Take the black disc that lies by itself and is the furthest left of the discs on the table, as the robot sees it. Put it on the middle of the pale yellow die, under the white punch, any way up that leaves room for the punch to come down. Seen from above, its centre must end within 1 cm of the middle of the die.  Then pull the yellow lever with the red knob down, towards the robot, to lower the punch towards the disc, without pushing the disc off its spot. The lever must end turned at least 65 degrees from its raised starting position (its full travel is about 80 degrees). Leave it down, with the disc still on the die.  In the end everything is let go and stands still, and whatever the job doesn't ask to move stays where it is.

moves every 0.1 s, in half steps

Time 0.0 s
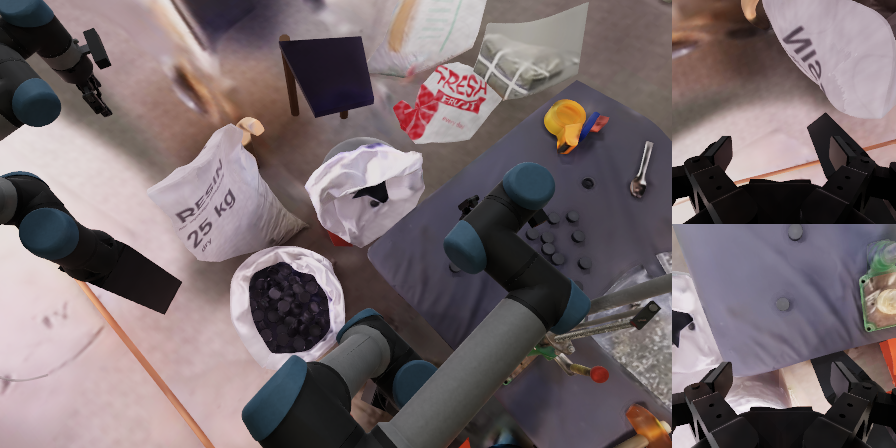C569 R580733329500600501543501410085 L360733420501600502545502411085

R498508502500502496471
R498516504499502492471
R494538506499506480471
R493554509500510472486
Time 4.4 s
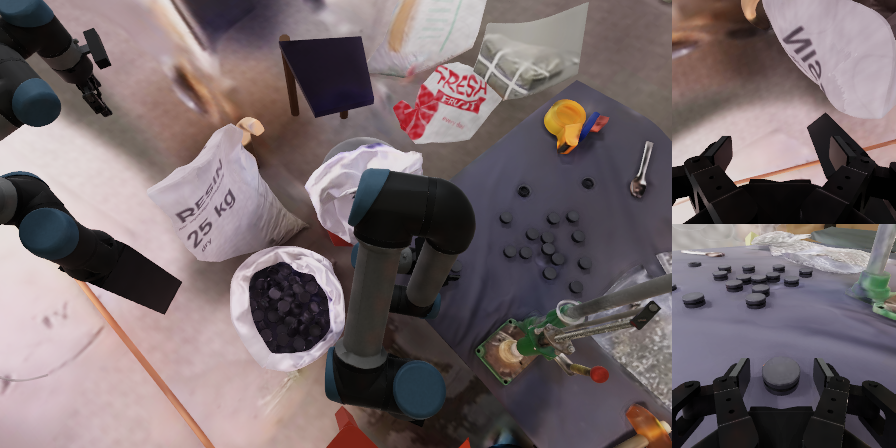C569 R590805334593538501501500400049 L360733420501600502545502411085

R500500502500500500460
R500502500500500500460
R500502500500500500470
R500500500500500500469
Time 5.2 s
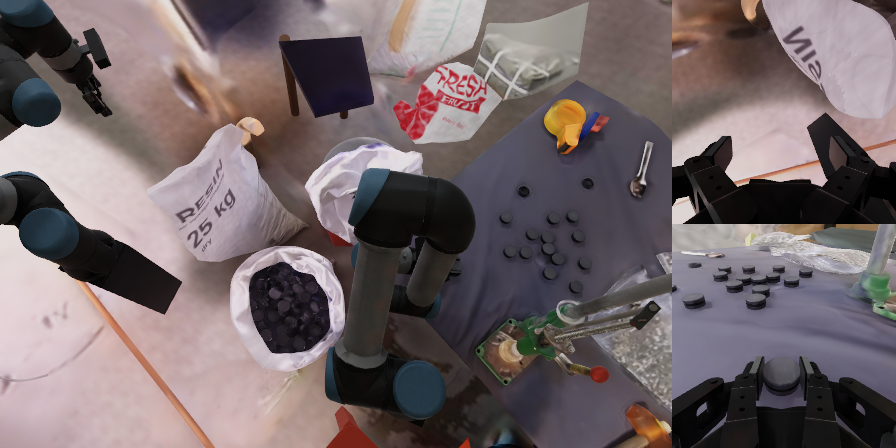C569 R590805334593537501500501400031 L360733420501600502545502411085

hold
R500492500
R502482500
R509458487500506500490
R516442473500512500490
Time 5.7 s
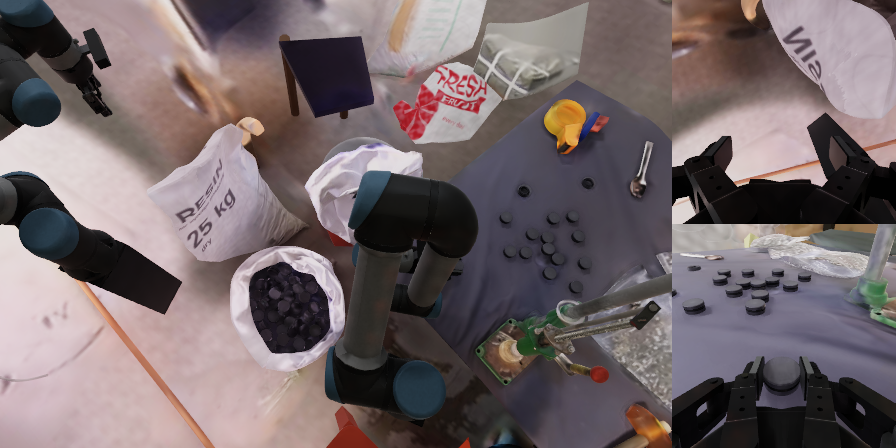C569 R591801333593538499499500400031 L360733420501600502545502411085

R532436436500526500490
R544442407500536498490
R552456378500548498490
R550466368500552498490
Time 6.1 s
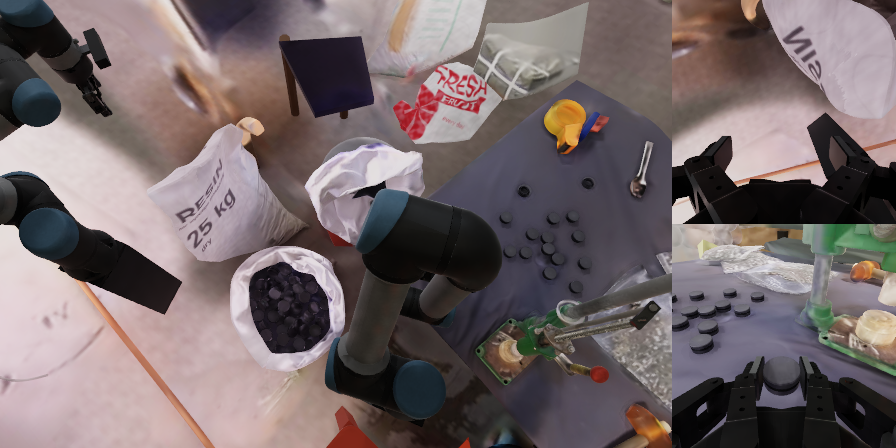C569 R599792317590538477475499403031 L360733420501600502545502411085

R545476367502556500490
R541480367502556498490
R533484390502548498490
R524486408500540498490
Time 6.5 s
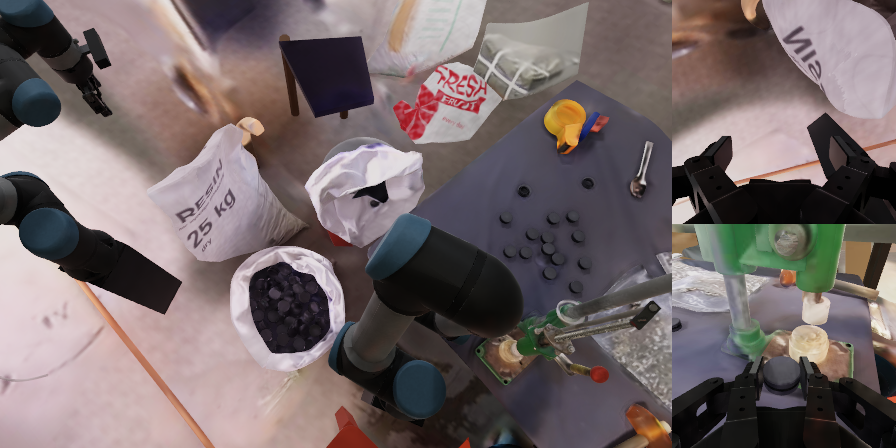C569 R606789294578537449445500416031 L360733420501600502545502411085

R514488441500526500490
R507492459500518500490
R503496482500508500490
R499498492
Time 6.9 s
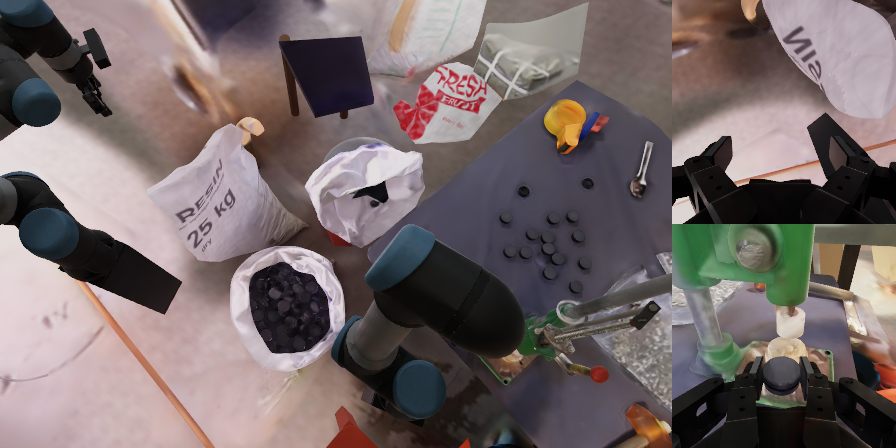C569 R607788288572538441437499423031 L360733420501600502545502411085

R500498498
hold
hold
hold
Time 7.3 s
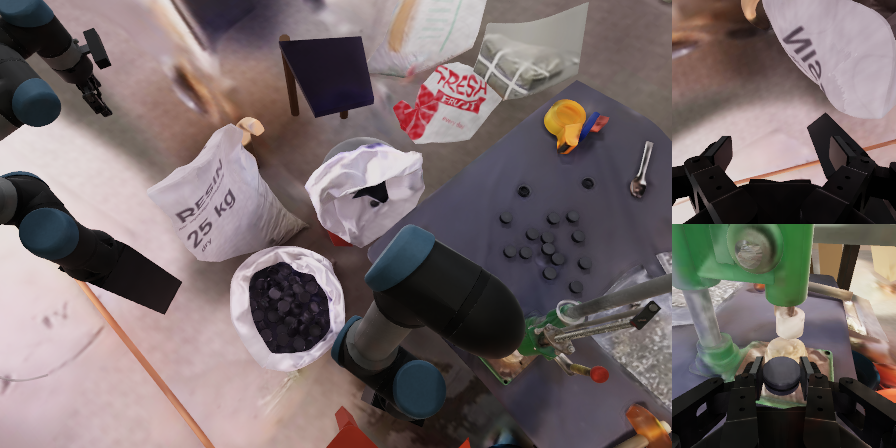C569 R607788288572538441437500423031 L360733420501600502545502411085

hold
R502500496
R506502494
R511506487500502500490
R517512481500504500490
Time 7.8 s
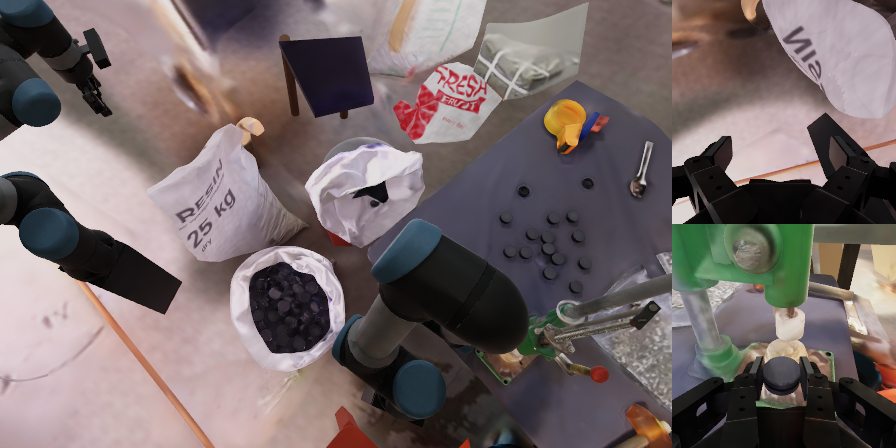C569 R609789286571538441436500423031 L360733420501600502545502411085

R524514470500508500490
R530516464500508500490
R536512462500510500490
R536512462498508500490
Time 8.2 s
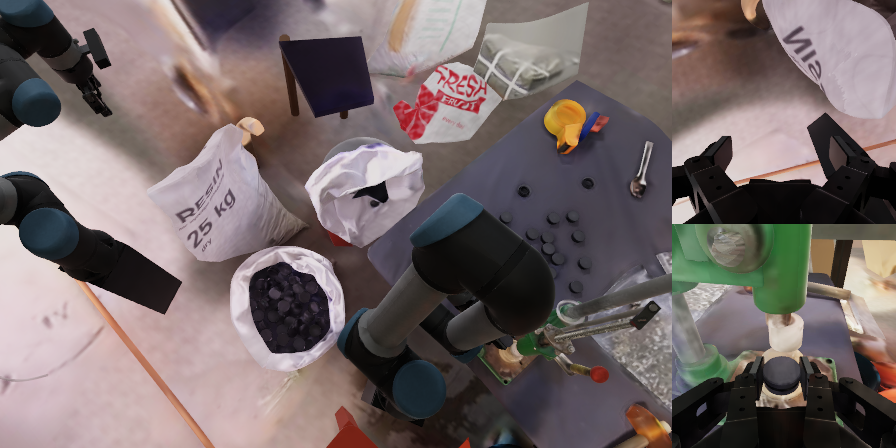C569 R614791281568538438432501426031 L360733420501600502545502411085

R530510466498508500490
R524510472498506500490
R517508481
R513508487
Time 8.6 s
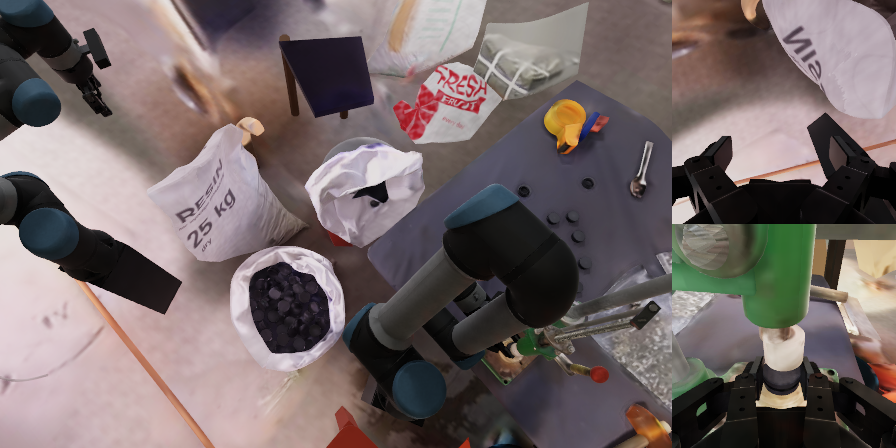C569 R619792276566537435430501429031 L360733420501600502545502411085

R506506494
R502502498
hold
hold
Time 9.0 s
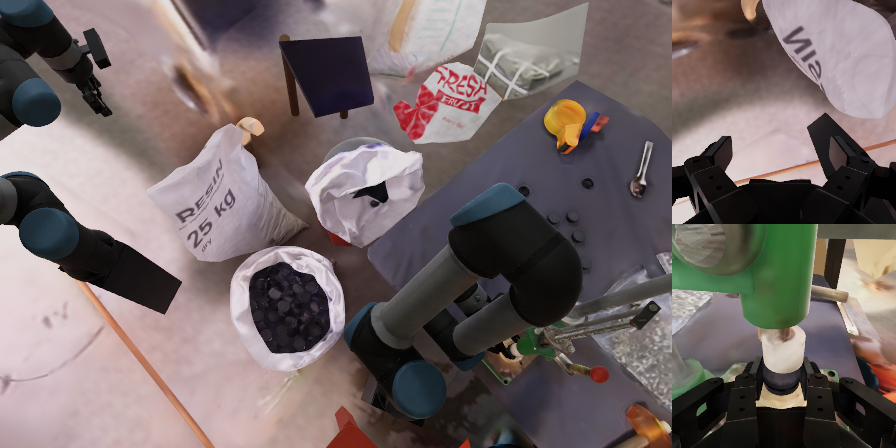C569 R619793275566537435430500429031 L360733420501600502545502411085

hold
R500500500500502500523
R500500500500502500523
R500500500500500500523
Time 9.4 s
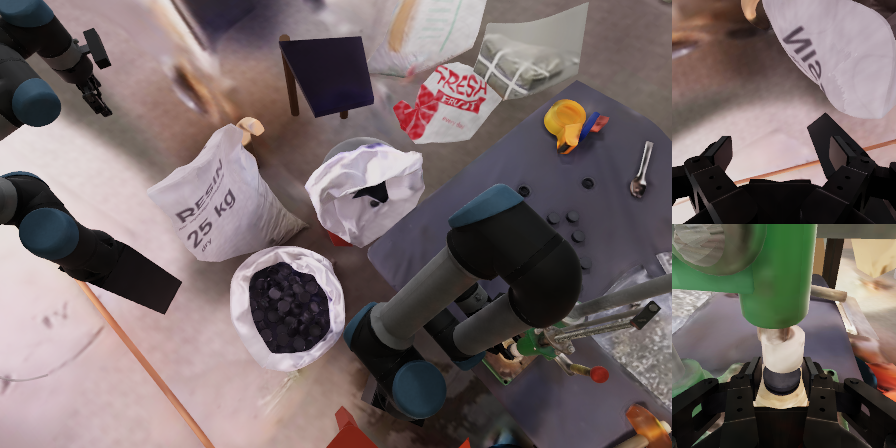C569 R619793275566537434429500429042 L360733420501600502545502411085

R500500500500500500518
R500500500500500500506
hold
hold
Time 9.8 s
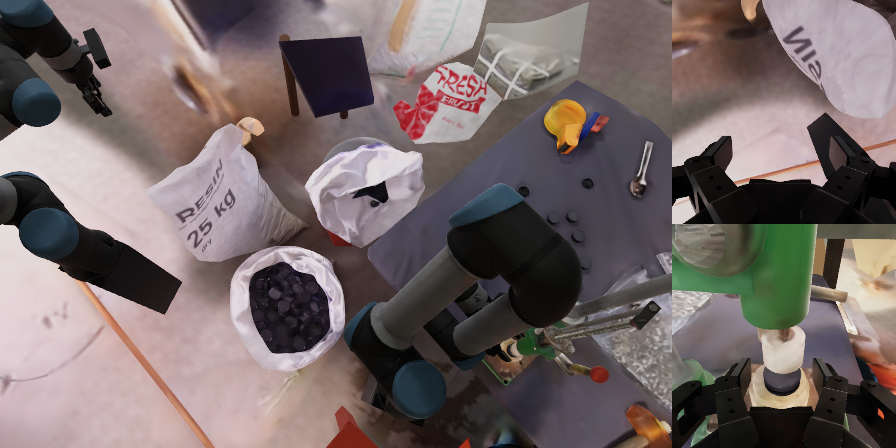C569 R619793275566537434429501429054 L360733420501600502545502411085

hold
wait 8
R498500504
R497500508500498500500
R489498519500496502500
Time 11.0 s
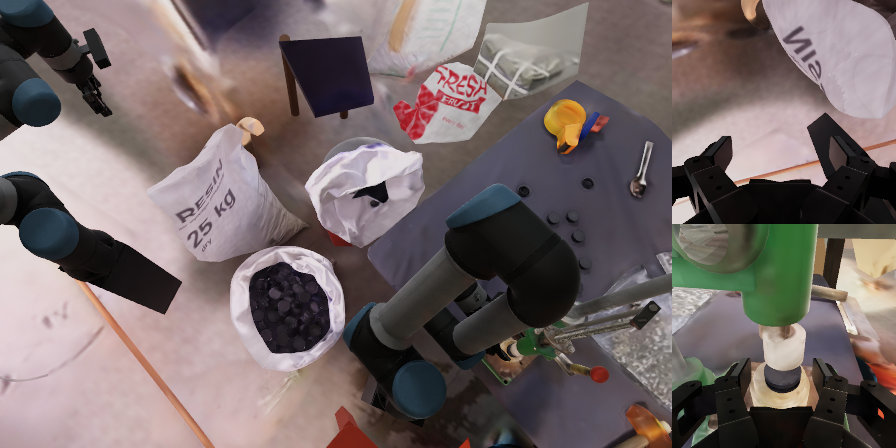C569 R618793276566537435430500429054 L360733420501600502545502411085

R486496527500494502500
R478490535502492506500
R475486542503490510500
R471474540503486522500
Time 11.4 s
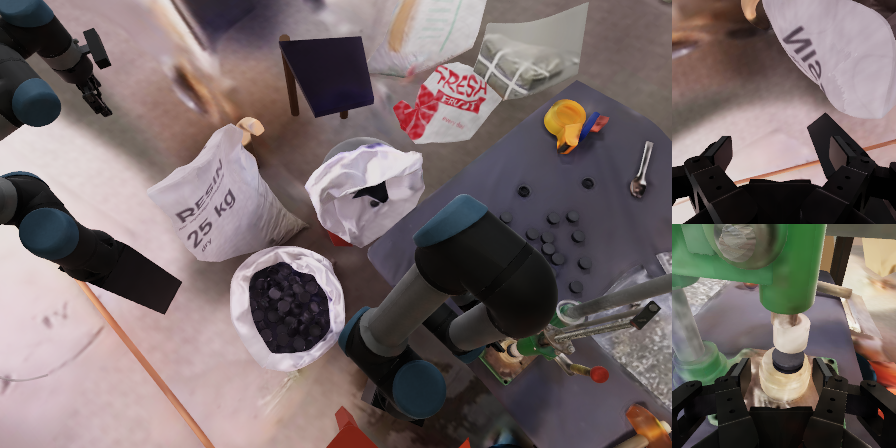C569 R614791282567541438433496425054 L360733420501600502545502411085

R472468538502484530500
R475456522503480542500
R479452509503478548500
R475448490503476550500
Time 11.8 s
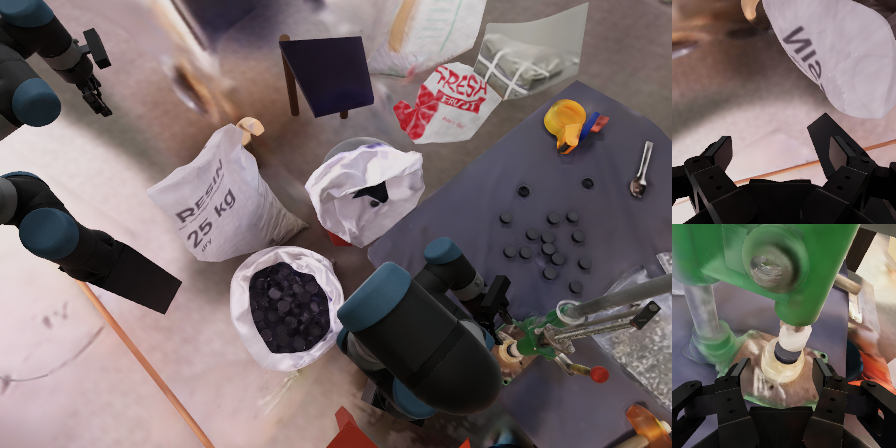C569 R610784286561559447446481418054 L360733420501600502545502411085

R472452476503476548500
R467456460503476544500
R465462450503476542500
R464466442502480538500
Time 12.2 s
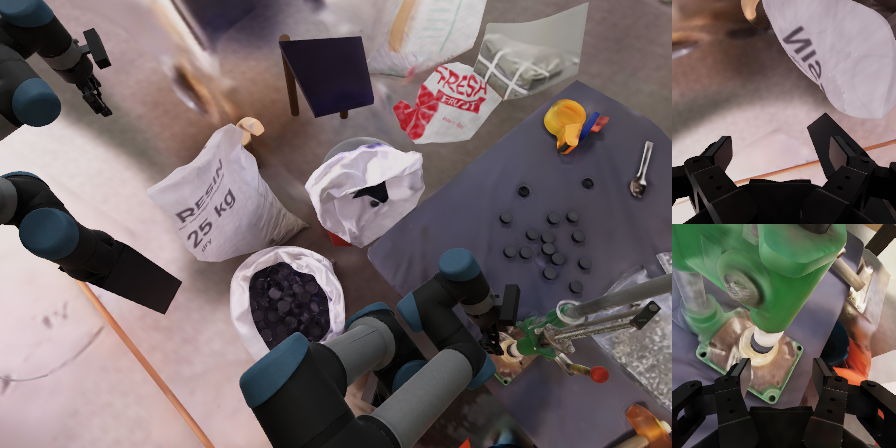C569 R604776278549575456466470411054 L360733420501600502545502411085

R466468438502482536500
R474464436500486532500
R480458435498486530500
R484450437498488528500
